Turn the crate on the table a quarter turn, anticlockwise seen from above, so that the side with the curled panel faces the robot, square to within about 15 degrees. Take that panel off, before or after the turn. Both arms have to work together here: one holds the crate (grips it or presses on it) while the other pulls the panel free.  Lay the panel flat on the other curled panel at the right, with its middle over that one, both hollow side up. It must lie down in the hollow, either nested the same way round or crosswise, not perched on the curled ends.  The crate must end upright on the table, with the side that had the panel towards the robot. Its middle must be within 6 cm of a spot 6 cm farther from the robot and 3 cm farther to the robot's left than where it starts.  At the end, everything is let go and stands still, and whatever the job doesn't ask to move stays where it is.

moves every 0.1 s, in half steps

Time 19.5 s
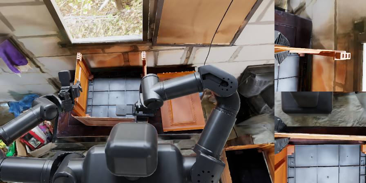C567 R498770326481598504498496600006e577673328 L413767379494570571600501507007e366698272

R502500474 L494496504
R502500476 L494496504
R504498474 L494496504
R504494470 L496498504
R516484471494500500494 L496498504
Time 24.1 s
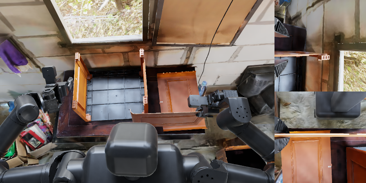C567 R578756329481598499497500600005e630705257 L407739370493568573600501509047e365705259

R546502501e498496464 L497500492
R546502501e498488468 L502506494
R562500498 L504510494
R574502499 L504510494
R546502501 L504510494
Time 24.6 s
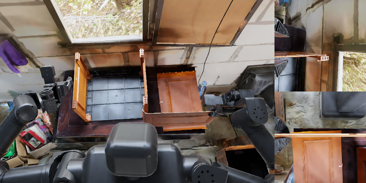C567 R592756330481598500498500600005e629706248 L407738370493568573600501509047e365705259

R546502501e499484482 L504510494
R560500500e499478480 L504510494
R574500499 L504508496
R544502499 L504506498
R544502499 L502504500
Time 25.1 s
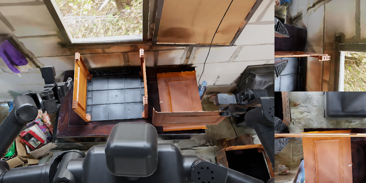C567 R606756330481598499498500600005e628703244 L407739370493569572600501509047e365706258

R560502500
R574502501e500474494
R544500501e502470496
R540504503504502502496
R549508509510500503496
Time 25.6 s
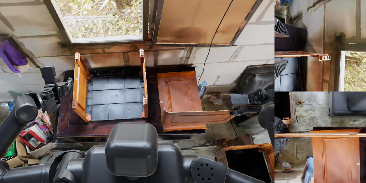C567 R619756331481598503497497600005e628700243 L407739370493569572600500509047e365706258

R537516516518502503496
R508520524524498502496e494494474
R480524525530496502496e492494466
R464524525532496504496
R458528525534494504496
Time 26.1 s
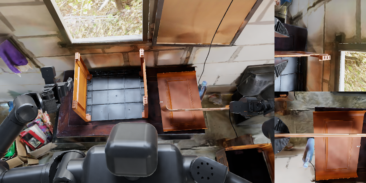C567 R619760339479593529496469595005e626701235 L407739370493569572600500509047e365706259

R458528527534494504496
R459530523534496504496
R461534523534496504496
R467546516534496504496
R473556510534496506496e491504479
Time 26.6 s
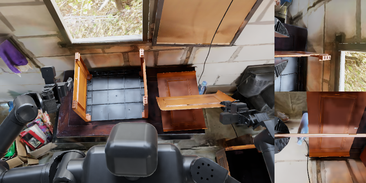C567 R612768346476577559494438578005e622705227 L407739370493569572600500509047e365706259

R484570501532498506496e493502484
R493578492530500504496
R497556488516500505496
R495554492516500505496
R498560504530500504496
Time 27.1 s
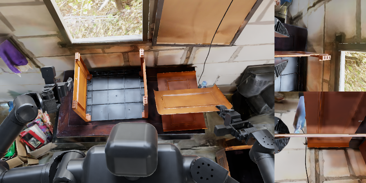C567 R611783347474558577495419559005e621707226 L407739370493569572600500509047e365706259

R496556494518500503496
R496556494518500503496e510510525
R496560502530500504496e517518545
R495558492516500503496
R497560492518500503496
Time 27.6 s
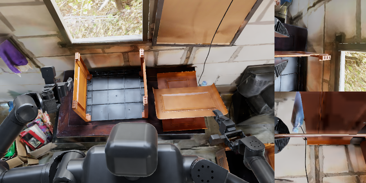C567 R611796347473540588496409541005e623713233 L407739370493569572600500509047e365706259

R498560502532500504496
R498556494518500503496
R496556494516500501496
R496560502528500502496
R496552498518500503496
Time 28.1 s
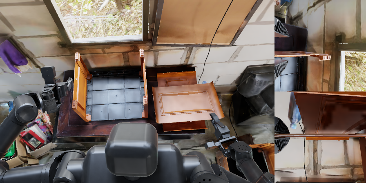C567 R610811345472520594497402520005e619731240 L407739370493569572600500509047e365706259

R500542506516504505496
R503530512520500501496e439590512
R502540506516502503496
R509516509512504503496
R503516508508502501496
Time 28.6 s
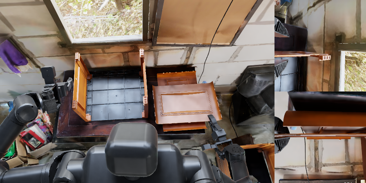C567 R610819346472508596498400508005e607749242 L407739370493569572600500509047e365706259

R496520502506500502496e469536518
R498518502506502502496
R504512504506502502496
R500510502506500502496
R496510502e479522513
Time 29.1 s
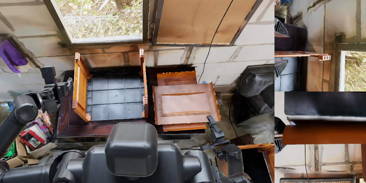C567 R610824346472503596499400503005e602755248 L407739370493569572600500509047e365706259

R496510500e475522512
R504506502504502502496
R504508502
R498510502502500500496
R496506500
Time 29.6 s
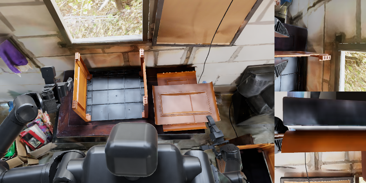C567 R610825347472500596500400500005e599758251 L407739370493569572600500509047e365706259

R496504498e488508499
R496504496e488508497
R500504498
R498504498
R498504498
R498504498
R498504498
R498504498
R498504498
R498504498
R498504498
R498504498
R498504498500500500536
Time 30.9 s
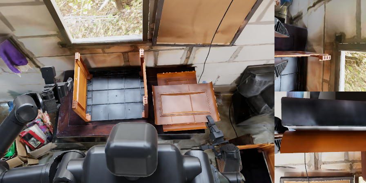C567 R610825347472500596500400500008e598759251 L407740370493569572600500509047e365706259

R498502498500500500536
R500500498500500500529
R502494502502500500512
R502494502
R502494502
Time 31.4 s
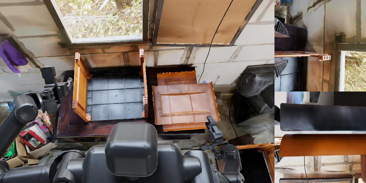C567 R610826346472501596499400501039e598759251 L407740370493569572600500509047e365706259

R502494502
R502494502
R509494485
R516496469
R524498446
R528494436
R528494440e496496472
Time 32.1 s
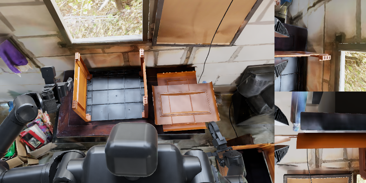C567 R613826335471501596499400501040e599757246 L407740370493569572600500509047e365706259

R528470446e497490450
R539440447502506502500
R527440458
R516452471
R507470489
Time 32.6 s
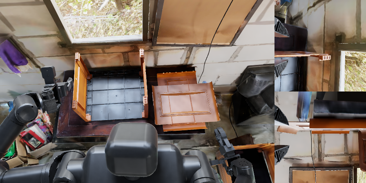C567 R619816325472501596500400501040e600753234 L407740370493569572600500509047e365706259

R504486498
R500492502
R502494500
R502494502
R502494502
R502494502
R502494502
R502494502
R502496500
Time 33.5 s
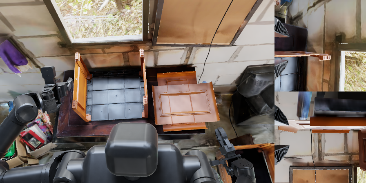C567 R619815325472501596500400501040e600752233 L407740370493569572600500509047e365706259

hold
hold
hold
hold
hold
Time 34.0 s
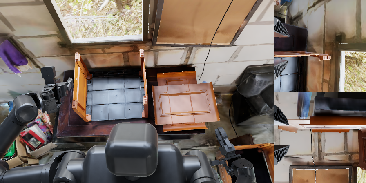C567 R619814325472500596500400500040e600752233 L407740370493569572600500509047e365706259

hold
hold
hold
hold
hold
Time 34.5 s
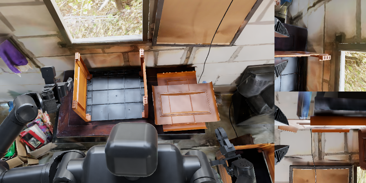C567 R619814325472500596500400500040e600752233 L407740370493569572600500509047e365706259

hold
hold
hold
hold
hold
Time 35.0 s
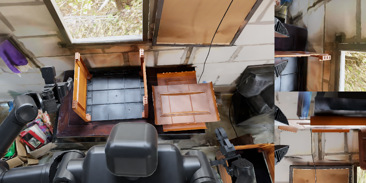C567 R619814325472500596500400500040e600752233 L407740370493569572600500509047e365706259

done
